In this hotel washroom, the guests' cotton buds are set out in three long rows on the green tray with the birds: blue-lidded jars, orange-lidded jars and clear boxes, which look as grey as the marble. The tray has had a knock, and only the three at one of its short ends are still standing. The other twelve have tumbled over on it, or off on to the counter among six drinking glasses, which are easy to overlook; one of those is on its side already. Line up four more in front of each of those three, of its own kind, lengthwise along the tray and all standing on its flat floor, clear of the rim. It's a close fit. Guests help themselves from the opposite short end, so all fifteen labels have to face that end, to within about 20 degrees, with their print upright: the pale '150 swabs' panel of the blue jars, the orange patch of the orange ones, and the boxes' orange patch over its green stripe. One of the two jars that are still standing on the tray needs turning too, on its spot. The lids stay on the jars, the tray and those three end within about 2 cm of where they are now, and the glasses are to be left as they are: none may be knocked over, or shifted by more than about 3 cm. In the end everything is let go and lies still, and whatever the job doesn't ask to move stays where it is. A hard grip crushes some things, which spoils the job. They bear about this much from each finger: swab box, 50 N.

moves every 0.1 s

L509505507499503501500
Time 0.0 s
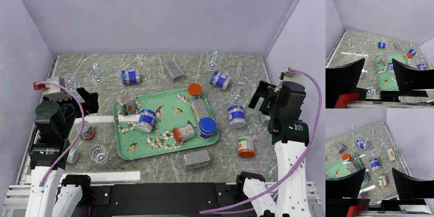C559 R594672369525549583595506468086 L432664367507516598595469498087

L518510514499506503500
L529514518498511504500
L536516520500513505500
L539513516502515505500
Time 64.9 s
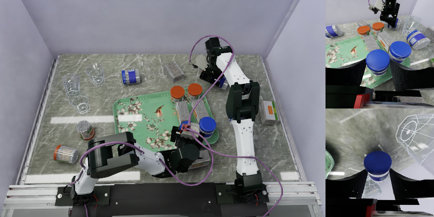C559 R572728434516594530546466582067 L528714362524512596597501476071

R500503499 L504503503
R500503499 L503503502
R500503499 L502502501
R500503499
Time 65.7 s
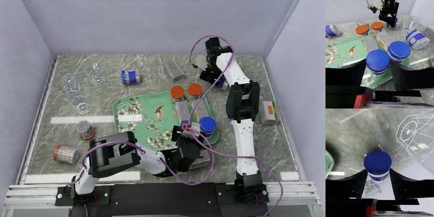C559 R572728434516594530546466582067 L529715362525513596597501475071

R500503499
R500503499 L499500500500500500517
R500503499 L499500500500500501517
R500503499 L499500500500500501516
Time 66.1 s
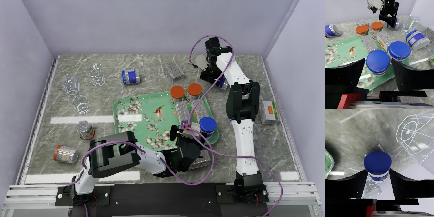C559 R572728434516594530546466582067 L529715362525513596597500475085

R500503499
R500503499
R500503499
R500503499
R500503499 L498489500
R500503499 L497478500
R500502499 L495465503499502503500
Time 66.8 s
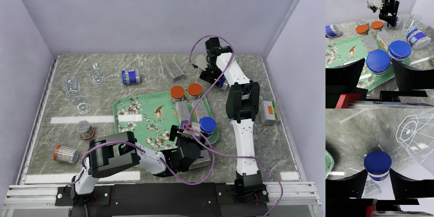C559 R572728434516594530546466582067 L529715362525514596597502475086

R500502499 L493450507499504503500
R500503499 L483456516496509507500
R500503499 L473471523494513513500
R500502499 L468489528492516518500
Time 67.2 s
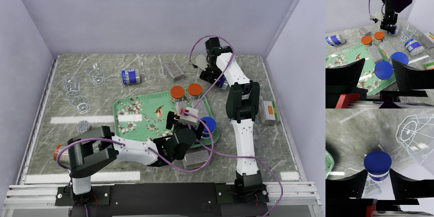C559 R572728434516594530546466582067 L524700369529517594595502470086

R500503499 L467503527491517520500
R500491500 L472506524491519520500
R500479500 L476502523491520517500
R500479500 L485500511494517513500
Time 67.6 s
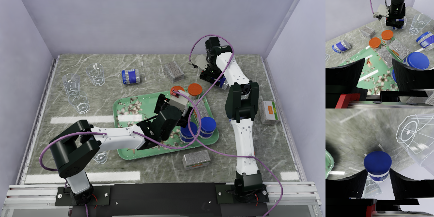C559 R572728435516594529546467582067 L513700381536530589590513459086

R495465499504501501490 L487496511495516510500
R490452497506501502490 L489492512496516509500
R489448496507501503490 L491489511497514506500
R480438495512503505490 L485486517498513506500
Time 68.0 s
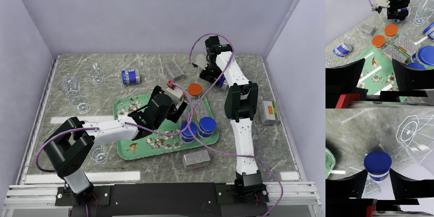C559 R571728434515595528547468582067 L509702385541538583585518450086

R471430496518504507490 L485487516498513506500
R472431498518503506490 L492488509499512504500
R477431504518502506490 L497488502500509502500
R479432510520503506490 L499489500500509502500
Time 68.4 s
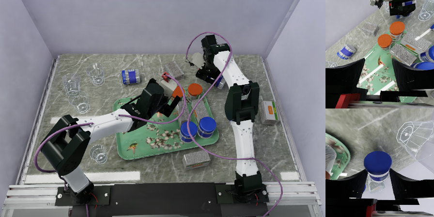C559 R565722432513594532549466580067 L503702391544544578580520444086

R481431504522505507490 L495491505499510504500
R477422498524507507490 L488492513499510505500
R479423498523505506490 L489492512500508503500
R482425506522504505490 L495494505500507502500
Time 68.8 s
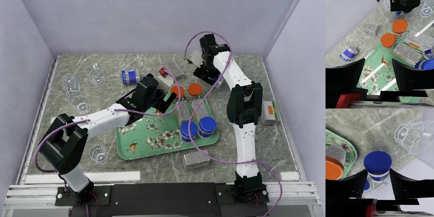C559 R561716429510592539553462576067 L498701395546547575577521440086

R486430506522504504490 L499499501499508503500
R486433498522507505490 L496499506499510504500
R480428489524508507490 L488498514498511505500
R480426493523506506490 L489499513499508504500
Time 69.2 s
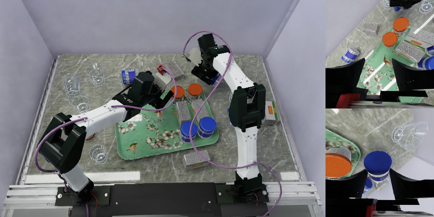C559 R557711426509589545557459571067 L495700398549549572573522435086

R484428501522505506490 L495502506499507504500
R485428503524506507490 L498506503498508505500
R483432494524508508490 L492507510496512506500
R476428484526508509490 L482506520496513507500
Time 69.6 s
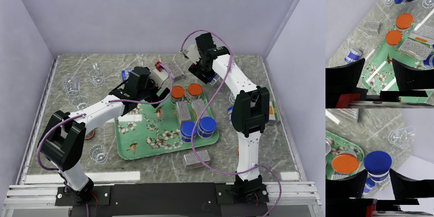C559 R553705424507585552561455565067 L492700401551552568568523431086

R477428488525506508490 L483506517496511506500
R482430497523505508490 L490507507497509505500
R483434497524507509490 L492509505496512505500
R480439488524509510490 L487508511496515506500
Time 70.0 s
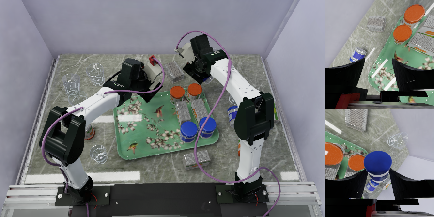C559 R546698421504579561564451559067 L486701407552557564563524427086

R475438479526509512490 L478508521495517507500
R465433476529508514490 L468510526495516508500
R474433487527507513490 L480511512495514506500
R476436489528509515490 L484513507495516506500
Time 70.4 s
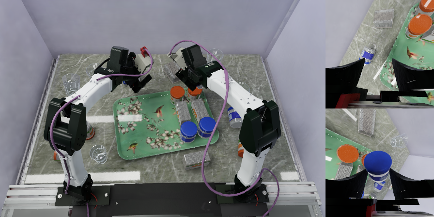C559 R536694412500572570568449552067 L474702417553562558556526422086

R478441489527511515490 L483514507494518506500
R473448480528511516490 L480513515494519507500
R465446475529510518490 L471516519494519507500
R464444476530509520490 L470520514493518507500
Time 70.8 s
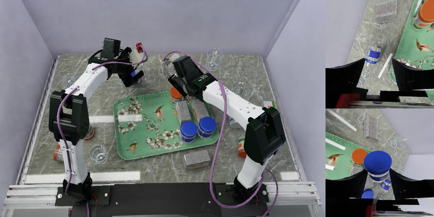C559 R527694404499563578574448543067 L466704425555567550545527415086

R467443478530511521490 L477521507493519506500
R470445480530512523490 L483521503493518505500
R474448481528512522490 L489518499493517503500
R474453479527512523490 L492517497494515502500
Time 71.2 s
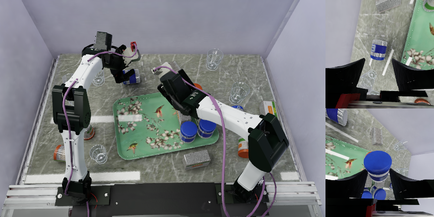C559 R517693396496550586580450533067 L458708431556572542533527409086

R474455479527512523490 L493516496494514502500
R476456480526511523490 L495515495494512501500
R476462479525511524490 L498514496495511500500
R477466479524511524490 L499514495495510500500
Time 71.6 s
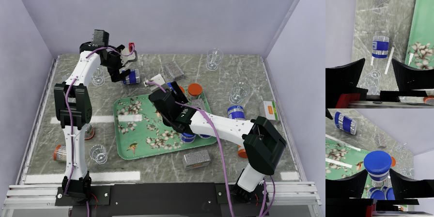C559 R507695388494537593585453524067 L454711433556575536524527407086

R479472480522512524490 L500513495496509499500
R479480479521512524490 L501510496497508499500
R479488479519512525490 L502508496497506498500
R481493478518512525490 L503506497498506497500
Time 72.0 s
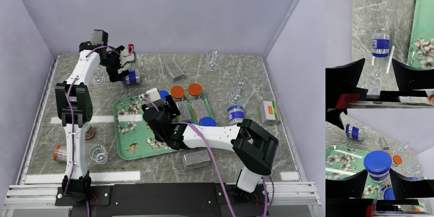C559 R500700380494524597591461515067 L453713434556576534520527406086

R482496477517511526490 L505505496498505497500
R483496478517511527490 L505505494497504497500
R484497479516511527490 L506505493497504497500
R486499480515511527490 L506505493497503497500
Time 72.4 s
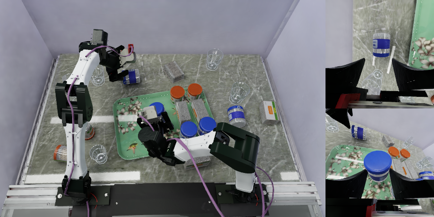C559 R495710373496514599595470508067 L453713434556576533519528406086

R487500480513511528490 L506505494497503497500
R489499481512510527490 L505505494497503497500
R492490486510509523490 L504505495497502498500
R493489492509507523490 L503503497
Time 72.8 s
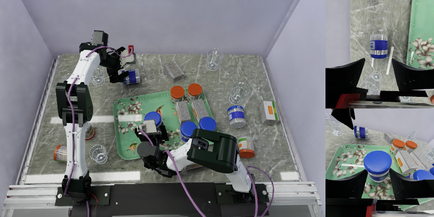C559 R491719368499506600598482502067 L454714433559575530517524405086

R494488496507506521490
R494488497506505518490 L500497501
R495485496504504514490 L500497501
R495479496504503512490 L500498501
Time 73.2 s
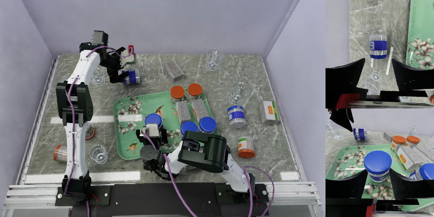C559 R491722368501502600600491499067 L454714433559575529517524404086

R494476496503503511490
R495477496503502509490
R495485496502502507490
R495489496502502507490
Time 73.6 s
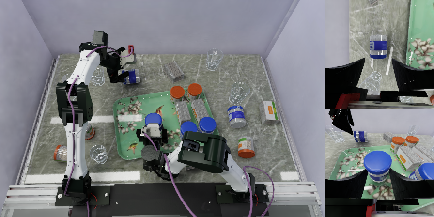C559 R491720367502501600600494498067 L454714433559575529517524404086

R495494497501501506490
R495498498501501505490
R495499499501501505490
R495499499501501505490
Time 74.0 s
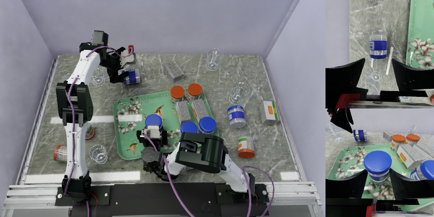C559 R491723367503501600600494498067 L454714433559575529517524404086

R494498499501501505490
R494494499502501506490
R494494499501501505490
R493493499501501504490
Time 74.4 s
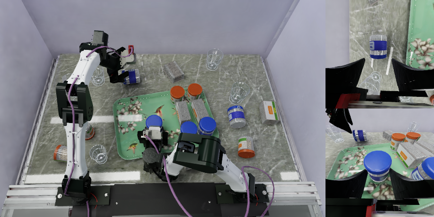C559 R491724367503500600600497497067 L454714433559575529517524404086

R493493499
R493493499
R493493499
R494493499
R495494499
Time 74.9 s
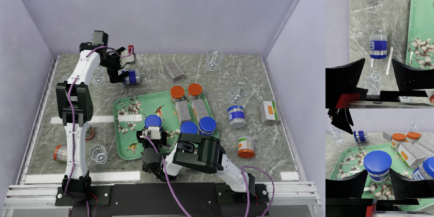C559 R490723367504500600600499496067 L454714433559575529517524404086

R498496500
R499496500
R500497501
R500497501
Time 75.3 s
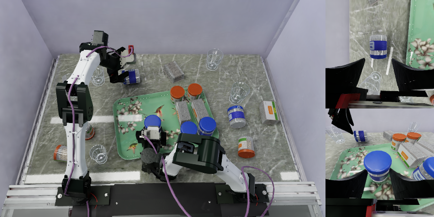C559 R490723367504500600600498496067 L454714433559575529517524404086

R499496501
R499496501
R499496500
R500497500
R500497500
R500497500
R500497500
R500497500
R500497500
R500497500
R500498500
hold
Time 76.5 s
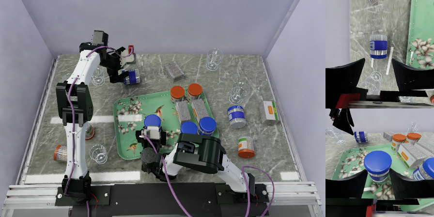C559 R490722367504500600600499496067 L454714433559575530517524404086

hold
hold
hold
R500500500500500500520 L500507505502500499500
R500501500500499500520 L500515511504500499500
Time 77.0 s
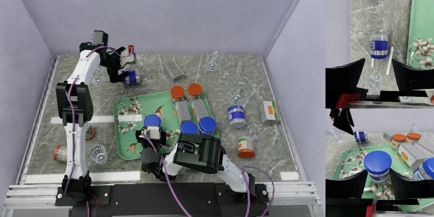C559 R490722367504500600600499496076 L454714433559575531517525405086

R500500500500500500519 L500519511503500499500
L500521508
L500521507
L499526504
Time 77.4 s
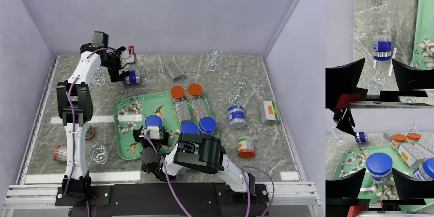C559 R490722367504500600600499496086 L454716436559573534517530406086

L499529502
L499531501496500500500
R501490500 L498531500496500500500
R501479500500500501500 L498530500496500500500
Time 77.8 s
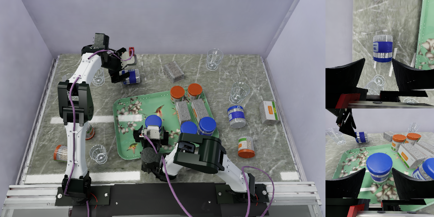C559 R490722367504500600600499496086 L454718437559573535517531406086

R501467500 L498529500496500500500
R501462500 L498528500496500500500
R502463500499500498500 L498528499496500500500
R501469500499500496500 L498530499496500500500
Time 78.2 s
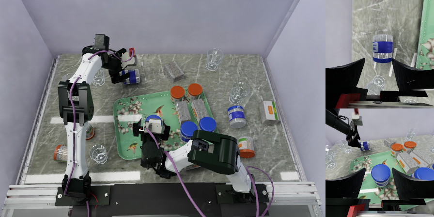C559 R489706367504499600600506496086 L454720438559573534517530406086

R501480500499500495500 L498530499496500500500
R498485504496495493500 L498531499495500500500
R496489507494490492500 L497532500496500500500
R496492508494490493500 L497532500496500500500
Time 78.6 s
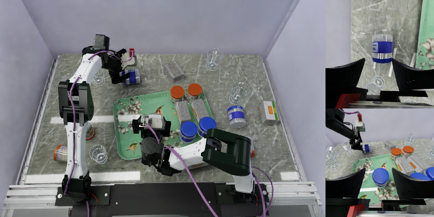C559 R489698367500500600600504500086 L455720437560573534517530406086

R495498508490486492500 L497533500495500500500
R494509507486483489500 L497535500495500501500
R493515505482480487500 L496535499495500501500
R493513504480480488500 L496534499495500501500
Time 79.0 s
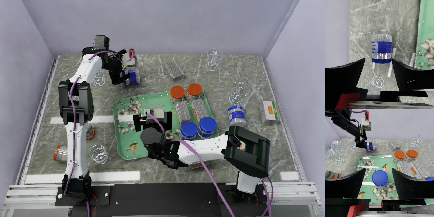C559 R489695369486510599599499514086 L455721437560573533517528406086

R492514501478480488500 L495533500496499501500
R493517500477480488500 L495532501496499501500
R495519497476480487500 L495532501496499501500
R497519496475480488500 L495530502497499502500
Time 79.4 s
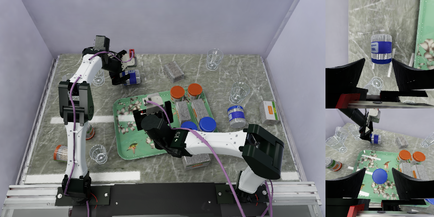C559 R487695370471529591595495532086 L455721436561573532517527405086

R498517495475480488500 L495530502497499502500
R499515494475480488500 L495530502497499502500
R499518492476481488500 L495528503497500502500
R500520491478483488500 L495522503
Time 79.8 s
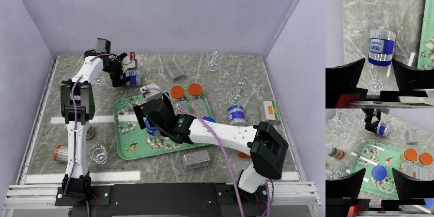C559 R487697371461549578588495547086 L454729437559575530517525405086

R500522491480485489500 L496509500
R501522492481485489500 L498494499
R501523494481486489500 L500491499
R501524495481486489500 L501492498
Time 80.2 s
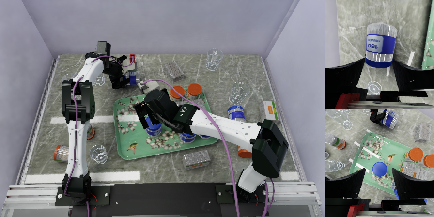C559 R487697369455563564581499558086 L453731437559575530517525405086

R501524494482487490500 L501492498
R501525492485488490500 L501492498501500499460
R501525491487490490500 L501492498500500499460
R501522493490493491500 L501492498500500499460
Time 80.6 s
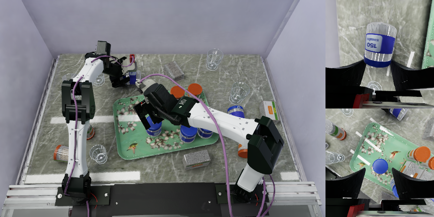C559 R487700368454572552576501566086 L453731437559575530517525405071

R501518497493495493500 L501492498500500499460
R501515500495497495500 L501492499500500499460
R501512502497498496500 L501493499500500499460
R500511503497499497500 L501493499
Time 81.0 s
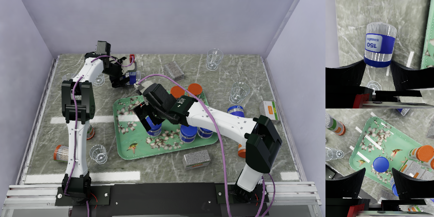C559 R488702366455575549574501567086 L453731436559575529517524404071

R499511503497499497500 L502493500
R499510503498499498500 L502493502
R500508501 L502493503
R500503500 L502494504
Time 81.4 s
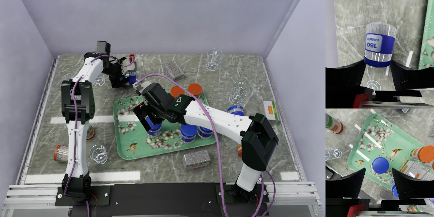C559 R488704367456577547573500568086 L453731436559576528517523404071

L502494504
L502495504
L502496503
L502497503
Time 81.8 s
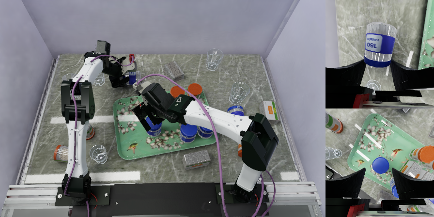C559 R488704367456577546573500568086 L453730436559576529517523404071

L502497503
L502498503
L502498502
L501499502
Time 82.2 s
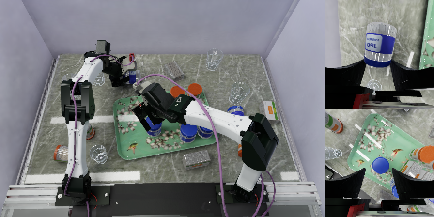C559 R488704367456577546573500568086 L453730436559575530517524405071

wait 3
L500502499
L500502499
L500502499
L500502499
L500502499
R513501495498498498500 L500487500501500500490
R525502490495495496500 L500472501
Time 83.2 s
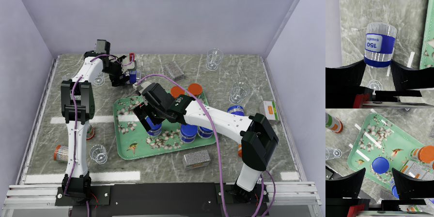C559 R489705367457578546573500569086 L454728437559575530517525405071

R524502489495494496500 L500472501
R518492490495488496500 L502463498500495500490
R507485492495483497500 L504464492497489500490
R499490494494478494500 L508472489493482499490
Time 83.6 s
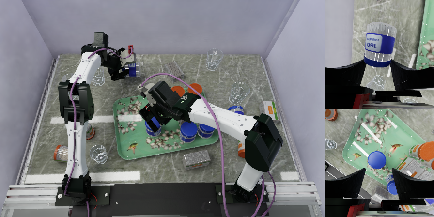C559 R494705366456581538567501575086 L454717439559572535522528406071

R491493498493476493500 L511478490492477498490
R484504502494478492500 L515489492491473497490
R484518501494480490500 L515500494490471497490
R492518497495486492500 L513506500490469497490
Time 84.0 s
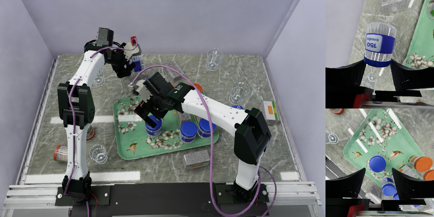C559 R489705369454584529554500584086 L459709436556572542539521411071

R498509495497491495500 L511506503492467497490
R500499494498494498500 L510506505493466497490
R499495495499496499500 L510505505494466497490
R500503495498497499500 L511506506495466497490
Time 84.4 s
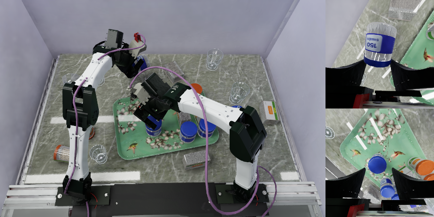C559 R489708369457586525548499588086 L465711436547574548563511423071

R500510495 L510510506495466498490
R500514496 L508515505494466498490
R500518496 L506519505495466499490
R500520496 L502520507496469499490
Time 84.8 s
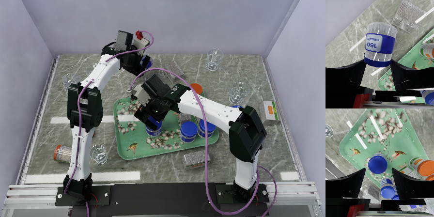C559 R490710368457587524547499588086 L471711435535575556583502445071

R499518497 L498520508497472499490
R498517498 L493522507497480501490
R498516498 L490523507497486502490
R498516498 L491523506498491503490
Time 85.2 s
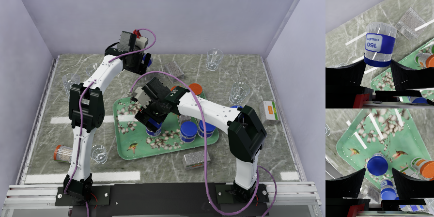C559 R490713368457587524547499588086 L472711436529575559591497458071

R498516498 L492523506499494504490
R498516498 L492523506499495505490
R498516498 L492523506499496505490
R498514498 L491532505499496506490
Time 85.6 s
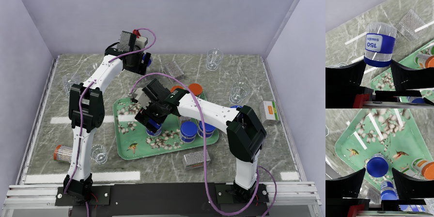C559 R490715368456587524547499588086 L472711436528575559592497460071

R497513499 L492539503498497505490
R498511498 L494538501497497504490
R498510498 L496535501497498503490
R498509498 L497528503499499503490
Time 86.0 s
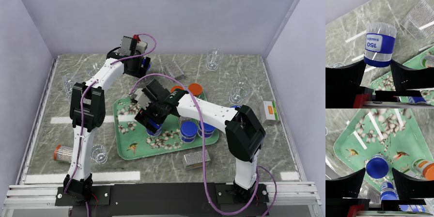C559 R489716368456587524547499588086 L470719436525577559592499462071

R498509498 L498523503
R499508498 L497524502
R500506498 L497524502
R500502498 L497525501
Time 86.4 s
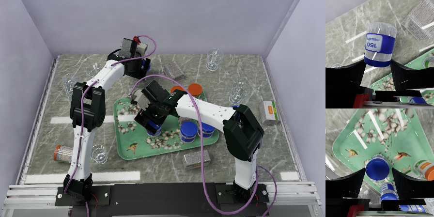C559 R489718368457587523547500588086 L471721436525576559593499462071

L497525501
L497525500
L497523500
R500499500500500501460 L497522501
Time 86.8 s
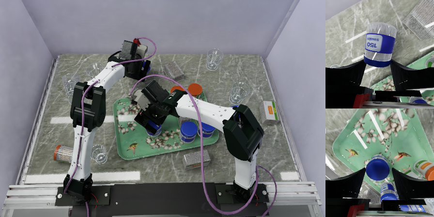C559 R489718368457587523547500589080 L470724436525576559593499462071

R500499500500500501460 L498520502499499502490
R500499500500500500460 L498519502
R500499499501500500460 L497518501
R500499500501500500460 L497517500
